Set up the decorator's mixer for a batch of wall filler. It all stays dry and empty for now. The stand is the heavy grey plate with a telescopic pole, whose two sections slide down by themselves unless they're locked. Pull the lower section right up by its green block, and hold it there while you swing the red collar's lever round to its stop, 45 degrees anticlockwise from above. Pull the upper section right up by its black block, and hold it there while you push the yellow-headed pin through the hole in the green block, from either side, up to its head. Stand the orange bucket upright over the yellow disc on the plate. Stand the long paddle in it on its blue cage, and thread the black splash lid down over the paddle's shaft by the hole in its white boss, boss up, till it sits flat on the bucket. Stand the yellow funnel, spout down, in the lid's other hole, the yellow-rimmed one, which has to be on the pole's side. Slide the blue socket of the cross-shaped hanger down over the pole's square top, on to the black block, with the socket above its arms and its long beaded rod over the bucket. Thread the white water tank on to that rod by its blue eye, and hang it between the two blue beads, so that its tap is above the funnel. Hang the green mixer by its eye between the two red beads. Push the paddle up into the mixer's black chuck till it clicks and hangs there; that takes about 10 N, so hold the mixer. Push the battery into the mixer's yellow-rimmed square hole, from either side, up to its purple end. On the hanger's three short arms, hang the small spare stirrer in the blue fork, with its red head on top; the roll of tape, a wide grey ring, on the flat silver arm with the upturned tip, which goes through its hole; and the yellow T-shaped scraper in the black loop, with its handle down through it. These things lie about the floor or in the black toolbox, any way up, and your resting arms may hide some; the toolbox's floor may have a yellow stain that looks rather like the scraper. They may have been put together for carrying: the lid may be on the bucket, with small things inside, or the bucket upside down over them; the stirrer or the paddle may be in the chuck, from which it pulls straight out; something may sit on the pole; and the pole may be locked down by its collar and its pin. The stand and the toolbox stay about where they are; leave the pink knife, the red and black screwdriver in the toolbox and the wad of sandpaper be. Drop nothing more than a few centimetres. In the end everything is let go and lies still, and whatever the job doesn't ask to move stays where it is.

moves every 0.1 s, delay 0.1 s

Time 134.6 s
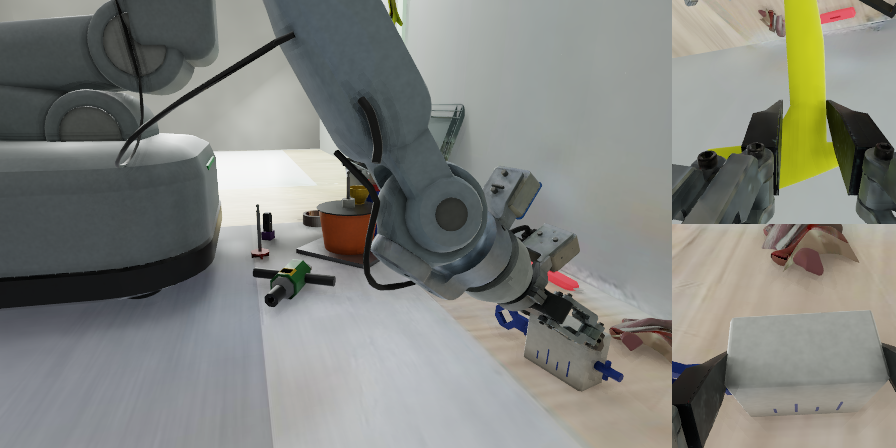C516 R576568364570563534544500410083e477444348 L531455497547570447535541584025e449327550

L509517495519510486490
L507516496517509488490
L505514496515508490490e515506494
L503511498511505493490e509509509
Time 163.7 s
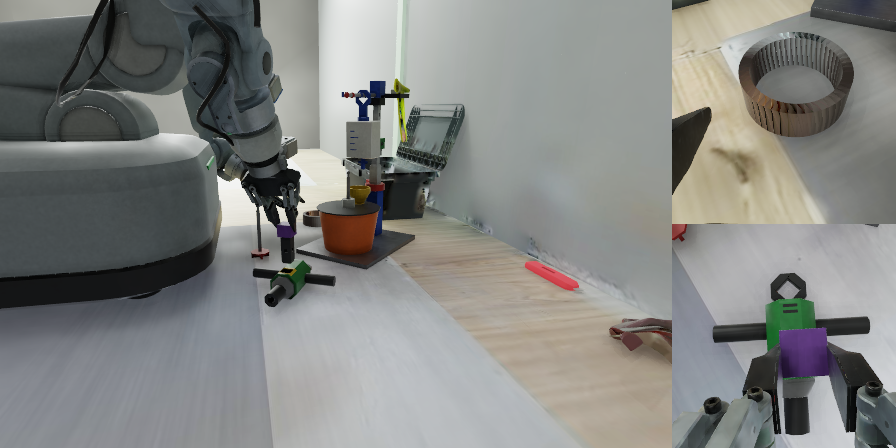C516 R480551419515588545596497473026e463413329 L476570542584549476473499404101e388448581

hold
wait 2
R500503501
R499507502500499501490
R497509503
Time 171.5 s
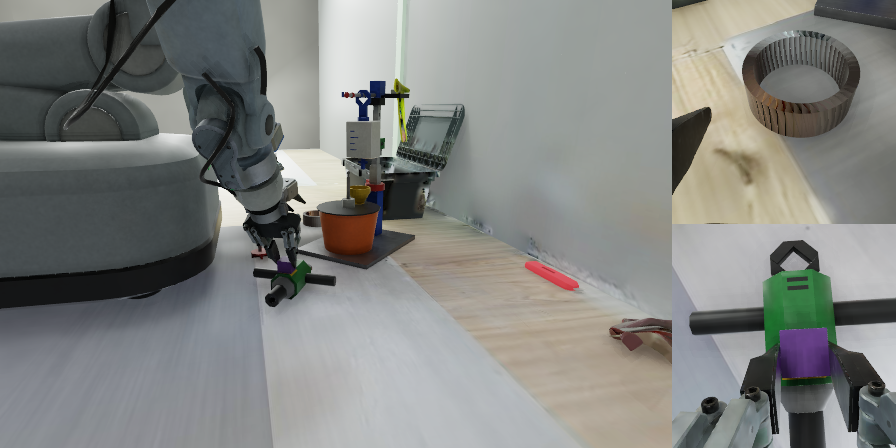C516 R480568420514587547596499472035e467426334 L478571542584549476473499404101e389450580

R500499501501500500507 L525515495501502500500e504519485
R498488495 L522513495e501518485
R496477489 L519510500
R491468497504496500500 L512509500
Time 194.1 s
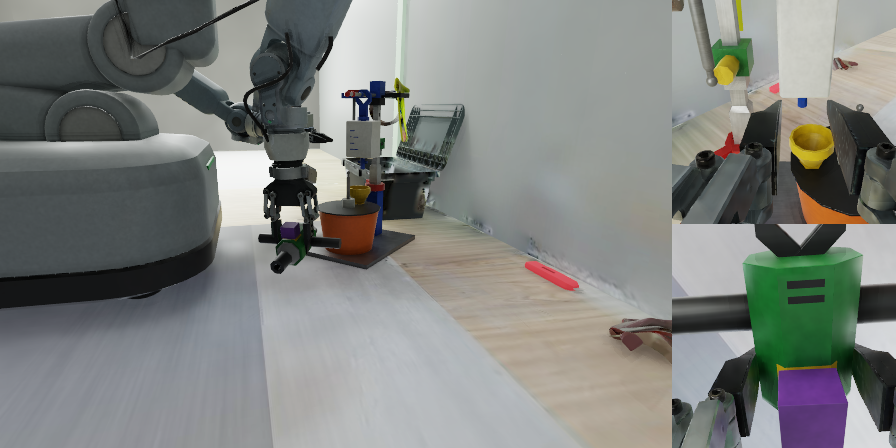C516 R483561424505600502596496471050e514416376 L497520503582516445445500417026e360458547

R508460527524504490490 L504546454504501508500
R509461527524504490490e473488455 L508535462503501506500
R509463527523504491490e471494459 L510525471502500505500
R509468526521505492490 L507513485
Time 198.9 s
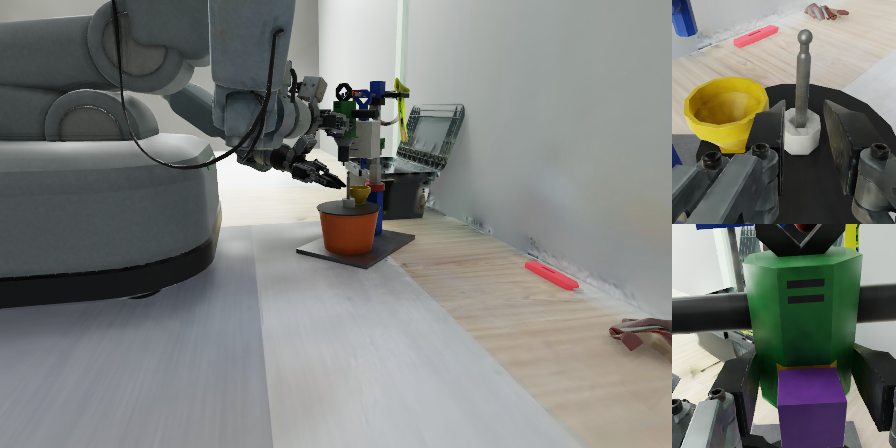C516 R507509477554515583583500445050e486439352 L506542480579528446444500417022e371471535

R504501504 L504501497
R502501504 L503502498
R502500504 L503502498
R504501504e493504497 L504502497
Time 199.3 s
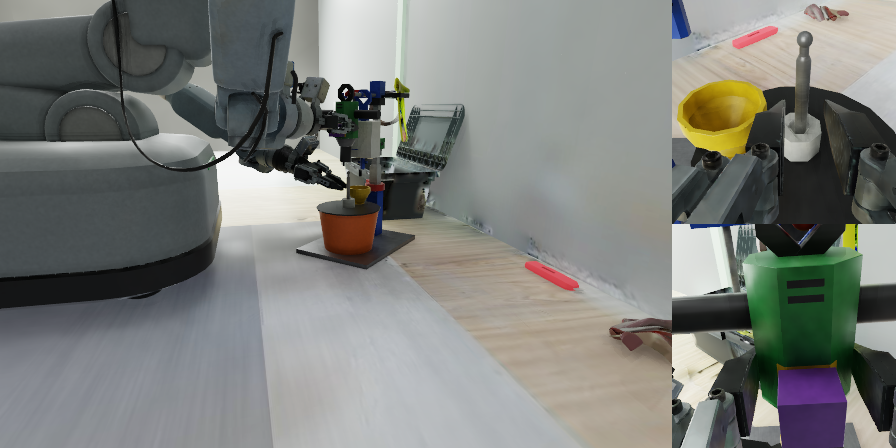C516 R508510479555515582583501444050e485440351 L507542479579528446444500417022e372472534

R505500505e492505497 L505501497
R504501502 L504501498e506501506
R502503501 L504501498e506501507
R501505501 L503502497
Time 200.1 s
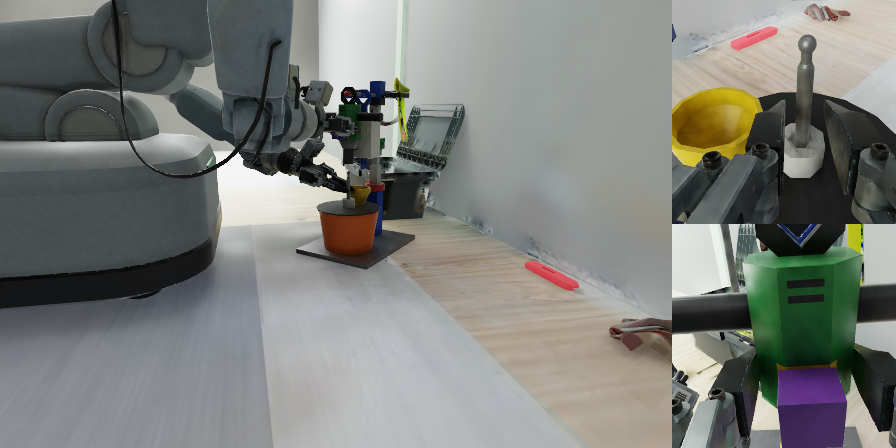C516 R510511481555515582583501445050e483443351 L510543477579528446444500417018e376474535

L500500500500500500488
L500500500500501500493
L500500500500501500493
L500500500500500500493
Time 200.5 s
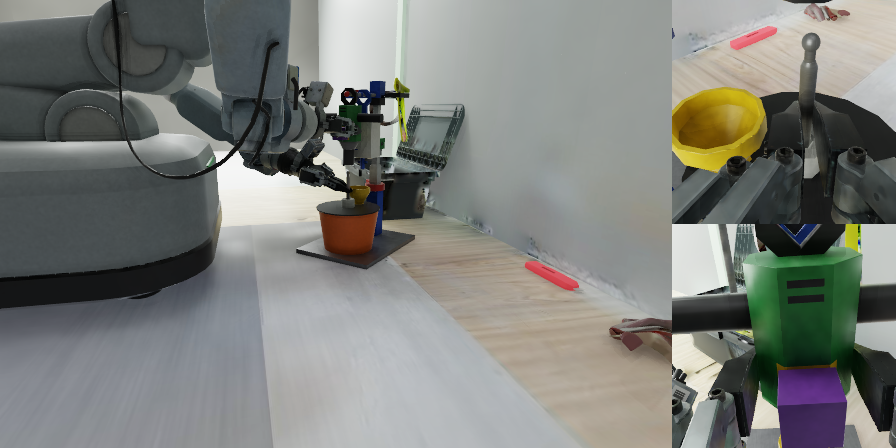C516 R510511481555515582583501444050e482443351 L510543476579528446444500417008e376474535

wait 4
L500496501
L500492501
L501489501
L501488502
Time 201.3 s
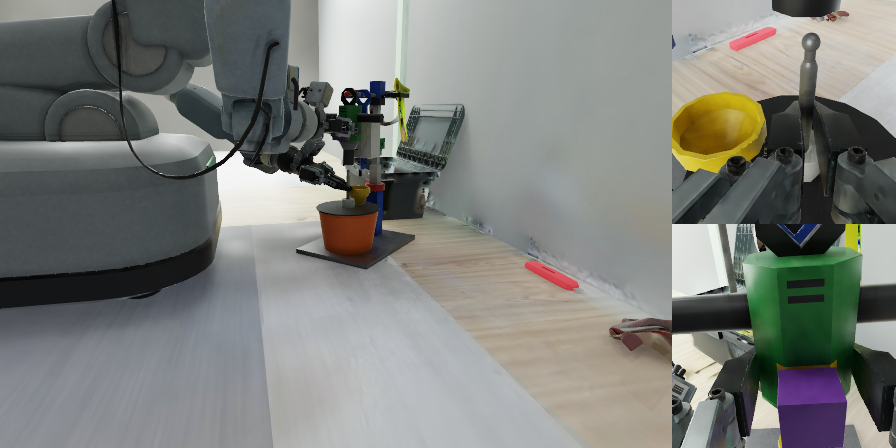C516 R510512481555515582583501444050e482443351 L510542476579529446444499417008e375474535

L501488502
L501489502
L501489502
L501487501
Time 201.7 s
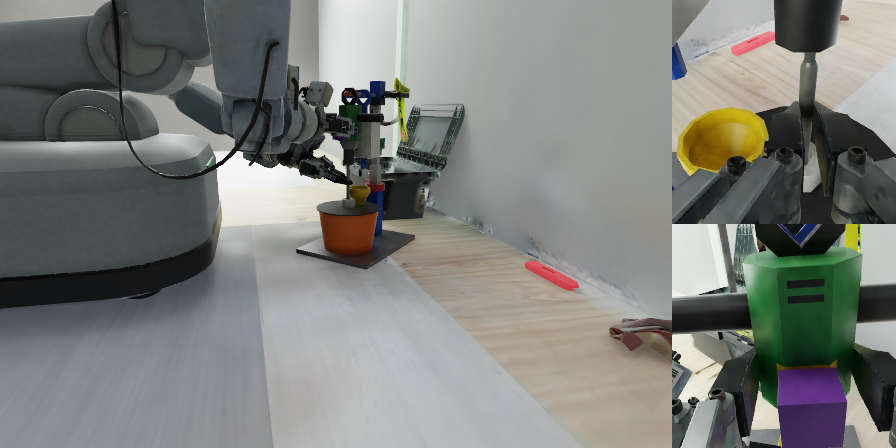C516 R510511481555515582583501444050e482443351 L510539477579529446444499417008e374473536

L501485500
R501502499 L502483498
L500487499
L501485499
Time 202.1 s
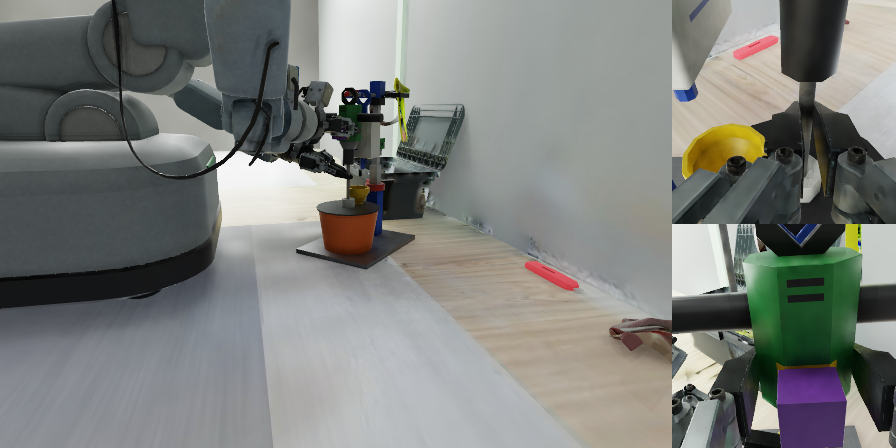C516 R510511481555515582583501444050e482443351 L510536477579530447444499417008e372472537

L502486498
L502490498
L501495499
L501495499
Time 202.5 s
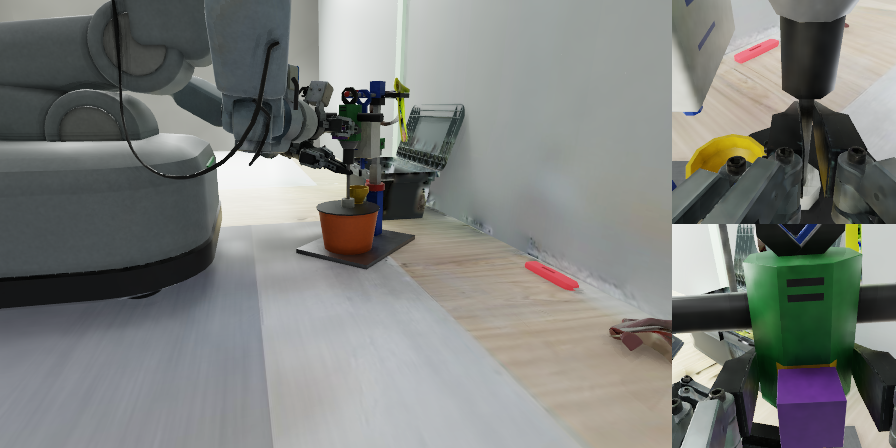C516 R510511481555515582583501444050e482443351 L510533477579530447444499417008e372471537

L501494499
L501494499
L501495499
L501495499
R500501500 L500498500
L500502500
R500501500500500500525 L500501500499501499519
R500500500500500500525 L500500500499501500519
R500499500500500500522 L501499500500500500516
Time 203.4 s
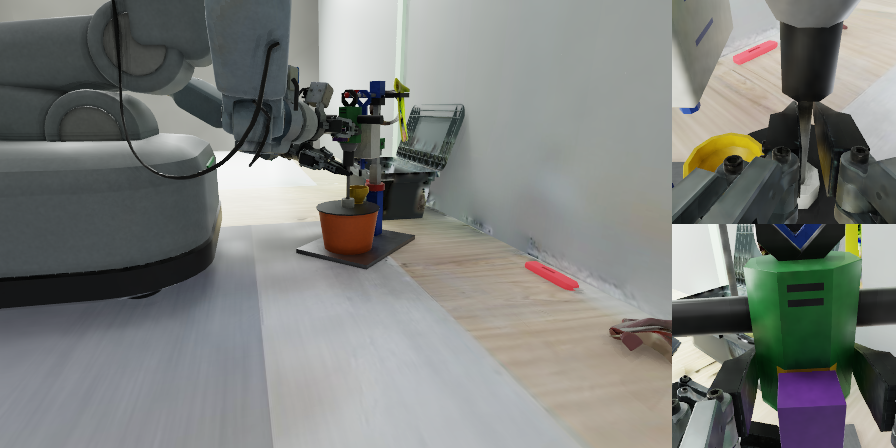C516 R510512481555515582583500444059e482443351 L510534477579528446444499417016e372471537

R499498501500500500507 L501500501500500500505
R499498501
R499498501
hold
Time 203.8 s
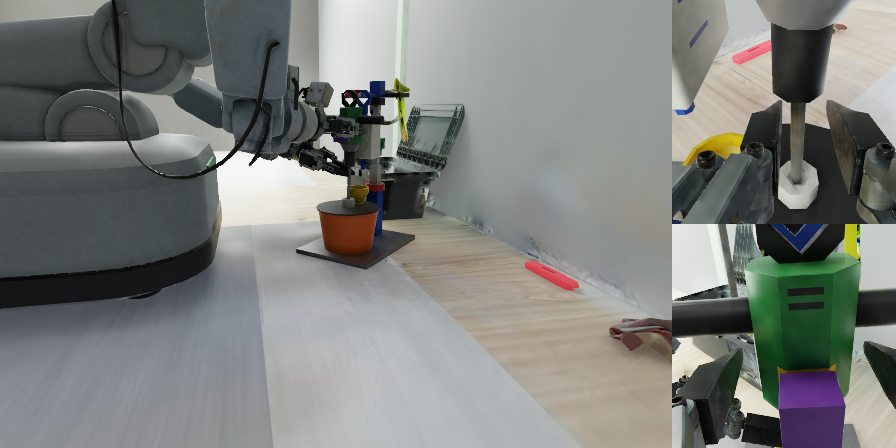C516 R510512481555516582583500444073e481443350 L510534477579528446444499417025e371471537

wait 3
R494498491 L493497506
R488497482 L485494511
R483498475e479490479 L478493516501500500507
R479497473e476489478 L475491517501500500507
R482493468500500501507 L475490522500500500522
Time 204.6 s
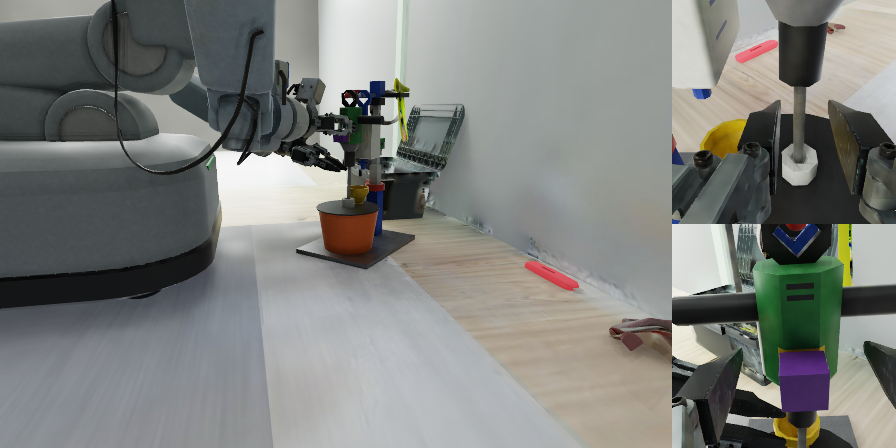C516 R505510473555515582583500445073e477439345 L504531481579528446444499417029e367467541

R485490466500500501507 L475489525500500500519
R488491469500500501510 L479492522501500500523
R488493475500500501506 L482493517500500500514
R492496487e487491490 L490496508500500500508
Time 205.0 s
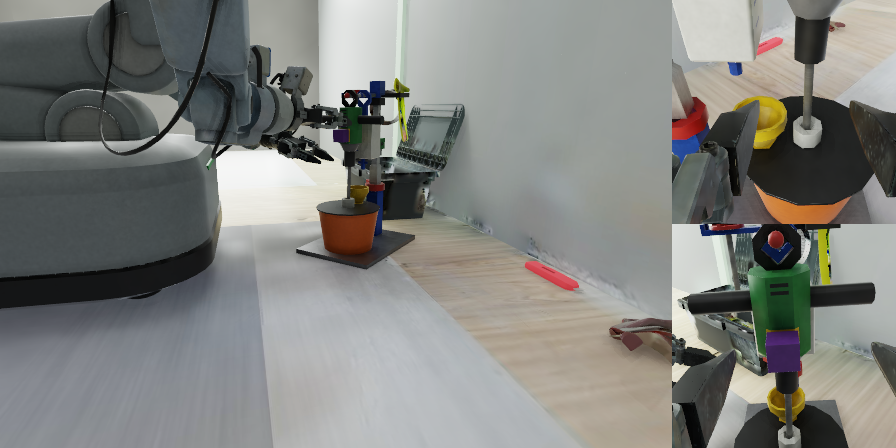C516 R501506460555515582583500444082e471431338 L495528490579528446444499417055e361460546

R496500496e491498495 L496499503
hold
hold
hold
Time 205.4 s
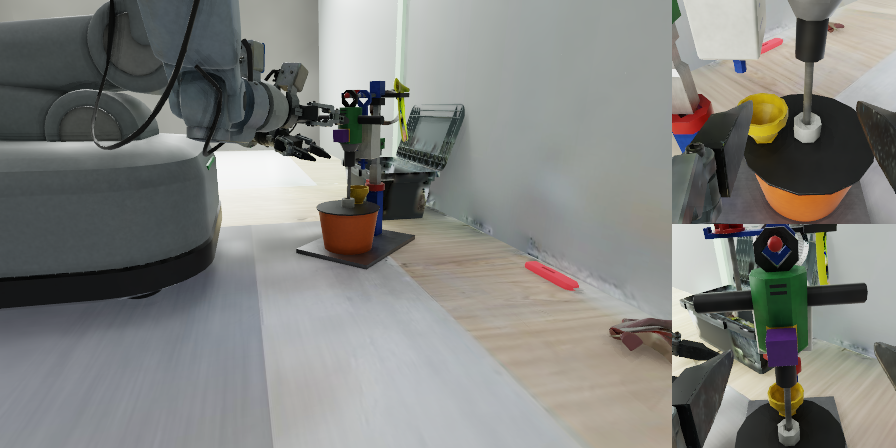C516 R499505458555515582583500444083e468429335 L494527492579528446444499417059e359458548

hold
hold
hold
hold
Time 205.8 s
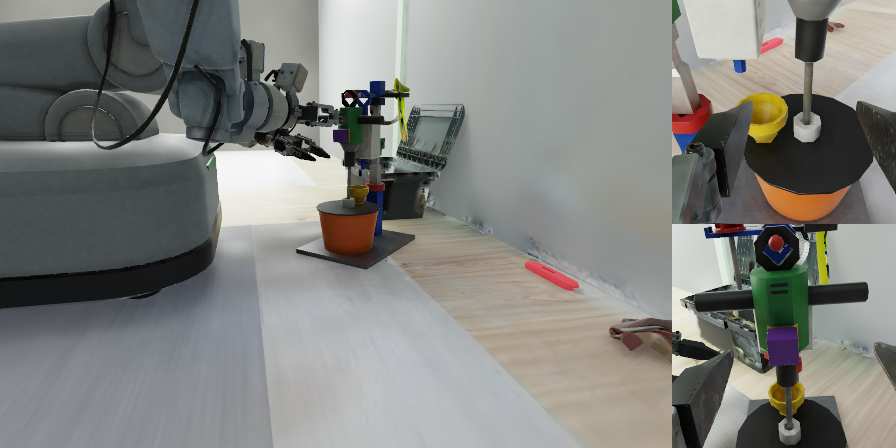C516 R499505458555516582583500444083e468429335 L494527492579528446444499417059e359457548

hold
hold
hold
hold
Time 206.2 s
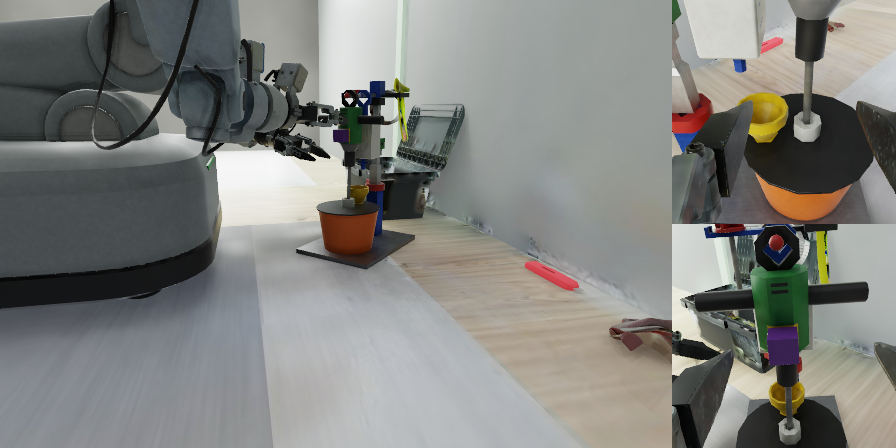C516 R499506458555516582583500444083e468429335 L494527492579528446444499417059e359457548

hold
hold
hold
hold
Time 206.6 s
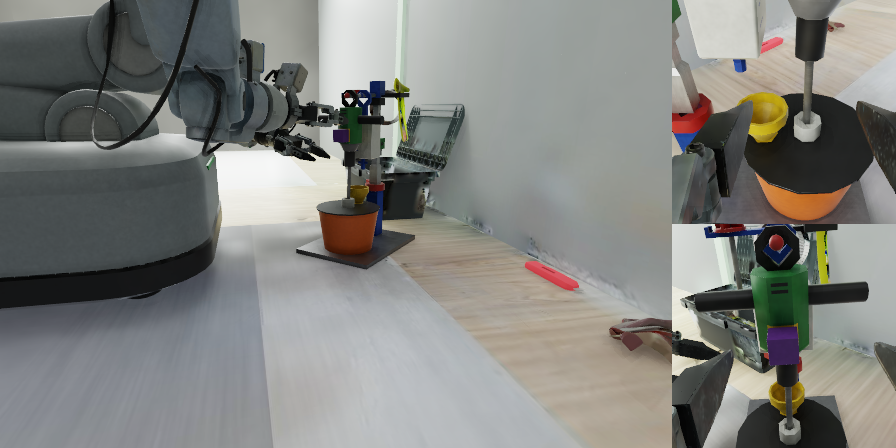C516 R499506458555516582583501444083e468429335 L494527492579528446444500417059e359457548

done
